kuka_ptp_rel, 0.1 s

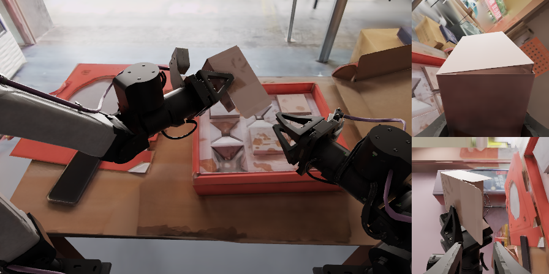R joints 33 40 3 37 -7 91, 231 -134 212, 76 65 2, 1 2 -100, 26. L joints -44 90 38 51 6 -53, 319 -23 241, 64 -77 -1, -46 -39 80, 42. Camera -152 -14 579, 69 4 -73, 3 -100 -3

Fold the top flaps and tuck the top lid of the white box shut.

R: PTP_REL {A1 0.20, A2 1.05, A3 0.33, A4 0.74, A5 0.15, A6 -0.07}
R: GRIP(26.1)
L: PTP_REL {A1 -0.08, A2 0.04, A3 0.05, A4 -0.08, A5 -0.12, A6 -4.91}
L: GRIP(37.3)
